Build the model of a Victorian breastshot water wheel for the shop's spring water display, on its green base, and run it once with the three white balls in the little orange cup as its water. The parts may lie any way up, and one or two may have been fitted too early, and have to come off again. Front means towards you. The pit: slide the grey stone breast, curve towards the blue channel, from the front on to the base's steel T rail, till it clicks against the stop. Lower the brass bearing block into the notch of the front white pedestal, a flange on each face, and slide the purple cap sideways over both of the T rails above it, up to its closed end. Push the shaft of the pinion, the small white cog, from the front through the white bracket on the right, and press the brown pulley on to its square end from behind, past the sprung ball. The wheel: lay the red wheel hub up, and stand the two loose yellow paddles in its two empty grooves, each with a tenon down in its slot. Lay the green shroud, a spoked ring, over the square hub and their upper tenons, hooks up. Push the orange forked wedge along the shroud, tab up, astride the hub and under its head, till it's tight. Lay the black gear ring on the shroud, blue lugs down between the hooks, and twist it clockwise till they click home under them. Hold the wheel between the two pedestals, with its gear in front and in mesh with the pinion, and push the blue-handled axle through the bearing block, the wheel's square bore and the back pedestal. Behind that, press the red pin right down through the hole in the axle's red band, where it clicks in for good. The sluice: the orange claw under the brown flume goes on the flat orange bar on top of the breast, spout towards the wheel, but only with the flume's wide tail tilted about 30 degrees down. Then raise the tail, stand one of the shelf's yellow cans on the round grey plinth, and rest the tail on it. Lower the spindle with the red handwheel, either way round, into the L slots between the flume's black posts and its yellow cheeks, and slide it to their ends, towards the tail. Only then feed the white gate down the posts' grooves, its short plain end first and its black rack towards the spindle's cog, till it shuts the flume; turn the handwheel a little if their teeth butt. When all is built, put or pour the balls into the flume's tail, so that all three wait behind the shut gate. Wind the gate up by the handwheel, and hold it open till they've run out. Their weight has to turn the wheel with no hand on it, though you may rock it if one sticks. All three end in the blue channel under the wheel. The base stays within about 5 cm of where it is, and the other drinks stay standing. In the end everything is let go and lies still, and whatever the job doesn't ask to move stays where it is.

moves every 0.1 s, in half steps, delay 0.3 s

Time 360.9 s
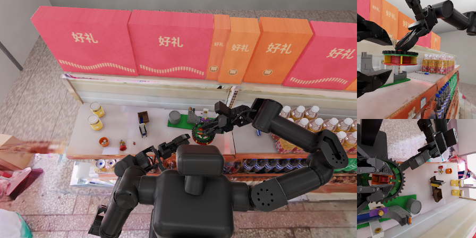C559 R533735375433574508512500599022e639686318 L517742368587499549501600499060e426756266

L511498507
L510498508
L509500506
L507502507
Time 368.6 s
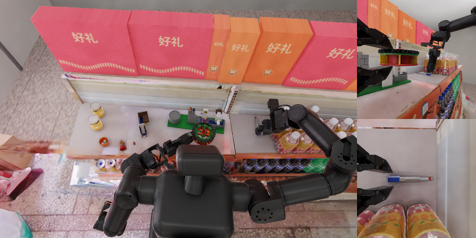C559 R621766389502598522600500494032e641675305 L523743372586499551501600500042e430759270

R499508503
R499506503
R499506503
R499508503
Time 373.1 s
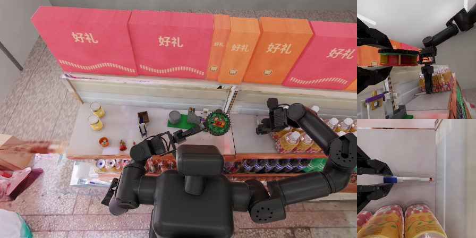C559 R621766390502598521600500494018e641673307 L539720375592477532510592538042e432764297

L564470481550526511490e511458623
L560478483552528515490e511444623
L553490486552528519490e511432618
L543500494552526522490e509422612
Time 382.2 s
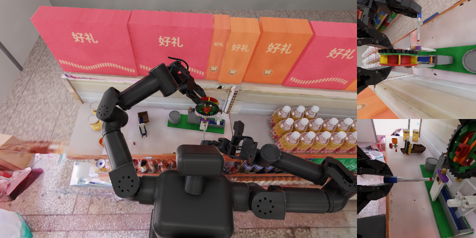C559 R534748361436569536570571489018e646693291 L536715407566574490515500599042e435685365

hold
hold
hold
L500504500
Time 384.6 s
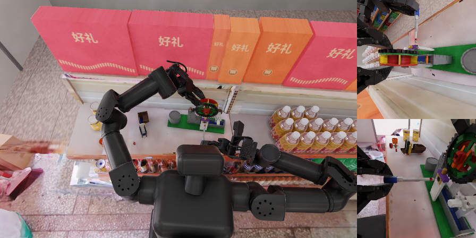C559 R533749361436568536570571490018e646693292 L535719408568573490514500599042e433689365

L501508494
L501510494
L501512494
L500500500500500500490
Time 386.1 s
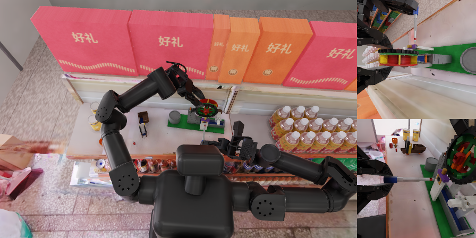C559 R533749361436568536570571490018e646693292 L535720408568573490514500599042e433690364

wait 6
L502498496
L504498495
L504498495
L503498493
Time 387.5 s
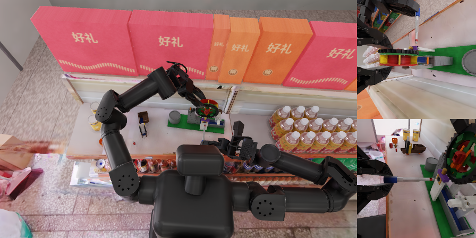C559 R533749361436568536570571490018e646693292 L536719407568573490515500599042e433689364

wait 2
L498502501498502501490
hold
L500502504
L500500504
L498502504
L498502504
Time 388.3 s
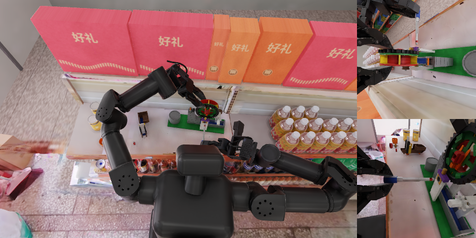C559 R533749361436568536570571490018e646693292 L536719406568573488516501599042e434689365

L498502504
L498502504
L498502504
L498502504
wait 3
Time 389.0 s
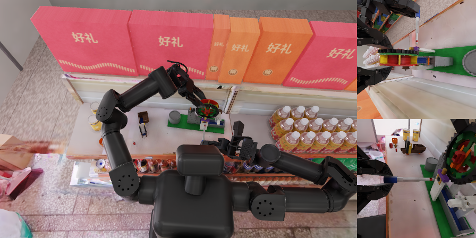C559 R533749361436568536570571490018e646693292 L536719407568573488516501599042e434689365

hold
L498500501502498499490
hold
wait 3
L499504498
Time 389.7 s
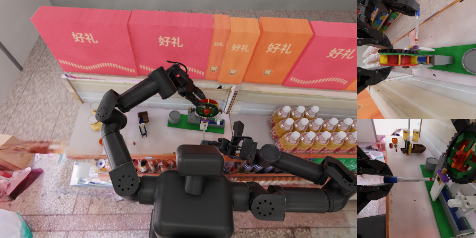C559 R533749361436568536570571490018e646693292 L536719407568573490515500599042e433689364

L501506497
L501506497
L501506497
L500506500
L502506499
L500506500
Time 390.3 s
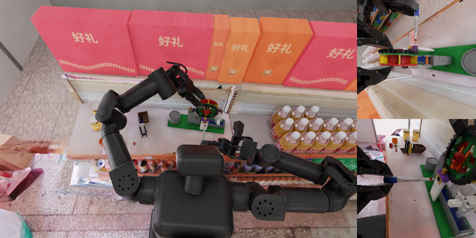C559 R533749361436568536570571490018e646693292 L536720407568573490515500599042e433690364

L499506498
L499508498
L502508499
L502508499
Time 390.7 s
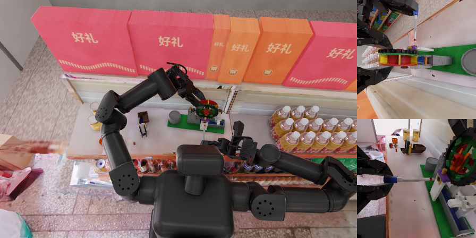C559 R533749361436568536570571490018e646693292 L536721407568573490515500599042e433690364

L502506499
L500506500
L500508500
L500508500
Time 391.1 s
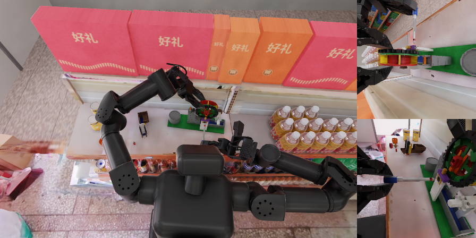C559 R533749361436568536570571490018e646693292 L536722407568573490515500599042e433691364

L500508500
L500508500
L500508500
L500508500
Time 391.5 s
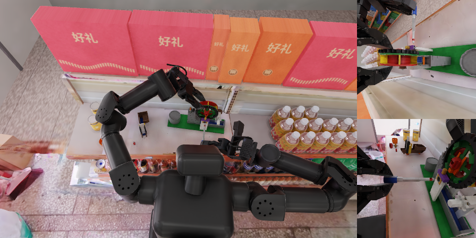C559 R533749361436568536570571490018e646693292 L536723407568572490515500599042e432692364

L500508500
L498508501
L498508501
L500508500
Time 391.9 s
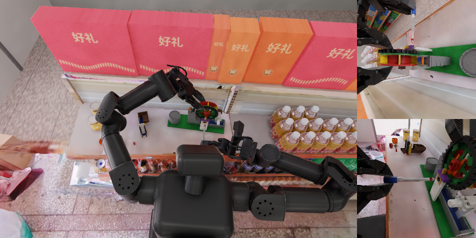C559 R533749361436568536570571490018e646693292 L536724407568572490515500599042e432692364

L501506502
L501506502
L499508503
L499508503
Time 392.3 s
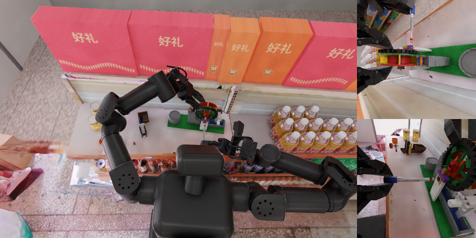C559 R533749361436568536570571490018e646693292 L536725407568572490515500599042e432693364

L499508503
L499508503
L498508501
L498506501
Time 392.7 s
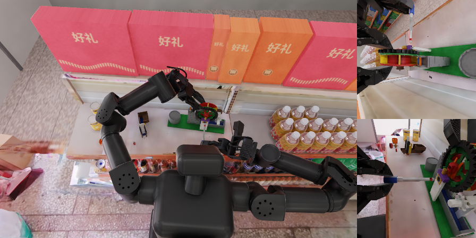C559 R533749361436568536570571490018e646693292 L536726406568572489515500599042e432693364

L499502503
hold
hold
hold
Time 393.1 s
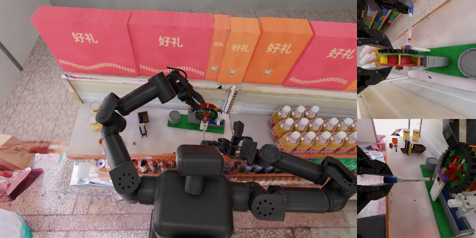C559 R533749361436568536570571490018e646693292 L536727406568572489515500599042e432694364

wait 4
L500502500498500501490
L500506500
L499506503
L500506500
L500508500
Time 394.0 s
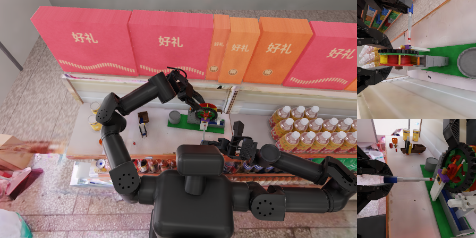C559 R533749361436568536570571490018e646693292 L536728407568573489515501599042e432694364

L500508500
L500508500
L500508500
L499508498
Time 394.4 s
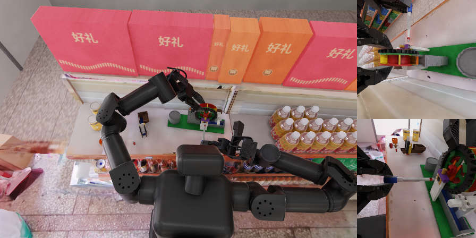C559 R533749361436568536570571490018e646693292 L536729407568573489515501599042e432694364

L499508498
L498508501
L498510501
L498510501
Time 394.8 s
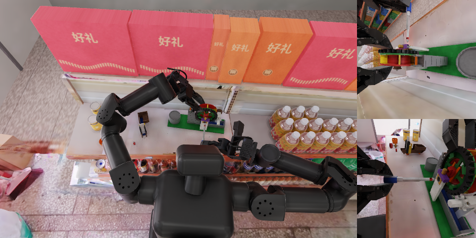C559 R533749361436568536570571490018e646693292 L536730407568573489515501599042e432695364

L497510499
L497508499
L498508501
L498508501
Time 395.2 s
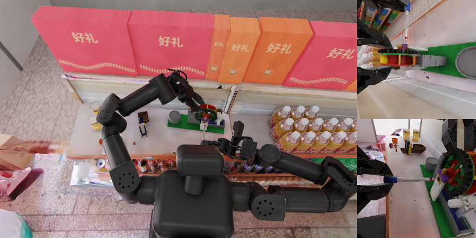C559 R533749361436568536570571490018e646693292 L536731407568573489515501599042e432696364

L498508501
L498508501
L497508499
L497508499
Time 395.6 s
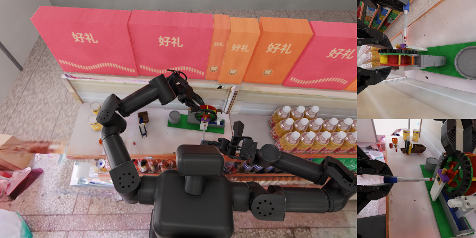C559 R533749361436568536570571490018e646693292 L536732407568573489515501599042e432696364

L498508501
L500508500
L498510501
L497510499
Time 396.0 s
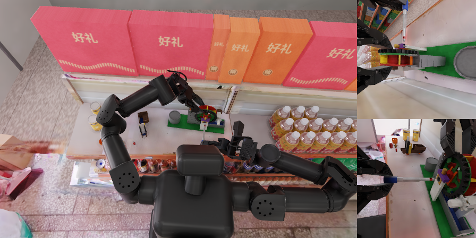C559 R533749361436568536570571490018e646693292 L536733407568573489515501599042e431697364

L497510499
L500508500
L500506500
L498508501
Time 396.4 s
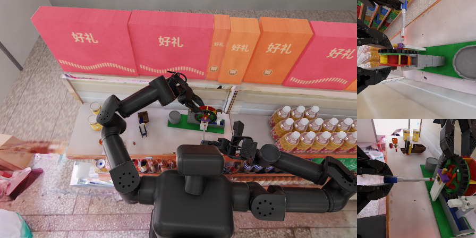C559 R533749361436568536570571490018e646693292 L536735407568573489515501599042e431697364

L500508500
L497510499
L497508499
L497508499
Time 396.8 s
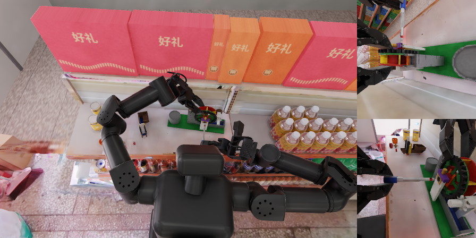C559 R533749361436568536570571490018e646693292 L536736407568573489515501599042e431698364

L500506500
hold
hold
hold
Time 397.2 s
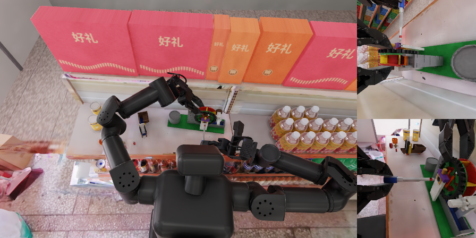C559 R533749361436568536570571490018e646693292 L536737407568573489515501599042e431698364

hold
hold
hold
hold
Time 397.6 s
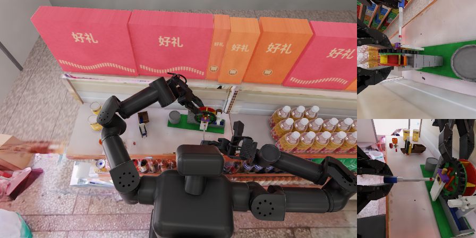C559 R533749361436568536570571490018e646693292 L536737407568573489515501599042e431699364

hold
hold
L498500501
L497500502
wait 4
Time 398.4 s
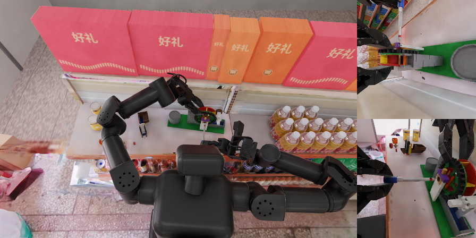C559 R533749361436568536570571490018e646693292 L536737407568573489515501599042e431699364

R500500504
R500502507
R500502507
R500502507
R501502509
R502502506
R502500506
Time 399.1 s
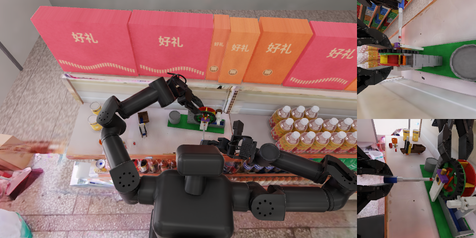C559 R533749362436568536570571490018e646692293 L535737407568573489515501599042e431699364

R503500508
R502500511
R502500511
R501498509
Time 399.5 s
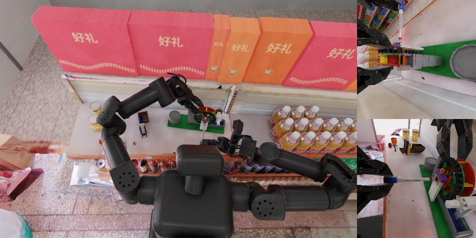C559 R533749363436568536570571490018e646691294 L535737407568573489515501599042e431699364

R503498508
R501498509
R502500511
R502500511
